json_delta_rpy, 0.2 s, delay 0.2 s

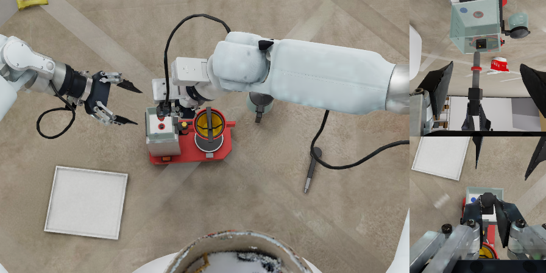R 460 77 314, 3 53 -85, 100 0 4, 14. L 487 131 270, -19 -74 -64, 97 -25 0, 69. Camera 102 24 1435, 25 -3 -97, -11 -99 0

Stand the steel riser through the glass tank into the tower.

{"right": {"position": {"x": 0.0, "y": 1.5, "z": -12.6}, "rotation": {"roll": -0.4, "pitch": 0.3, "yaw": -0.4}, "grip": 0.00}, "left": {"position": {"x": 0.1, "y": -1.0, "z": 0.5}, "rotation": {"roll": 0.2, "pitch": 0.1, "yaw": 0.0}, "grip": 0.74}}
